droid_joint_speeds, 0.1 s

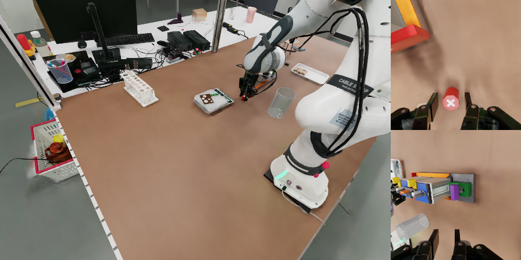R joints 33 15 -12 -113 50 117 -10, 499 -170 230, -20 59 -78, 0 -80 -61, 27. L joints -43 20 12 -138 -11 158 85, 439 294 22, 0 0 -100, -96 26 0, 42. Camera 4 1103 672, 47 -47 -75, -64 -76 8

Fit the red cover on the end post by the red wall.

[0.00, 0.00, 0.00, 0.00, 0.00, 0.00, 0.00, 0.70, -0.03, -0.09, 0.03, -0.07, 0.04, -0.02, -0.03, 0.97]
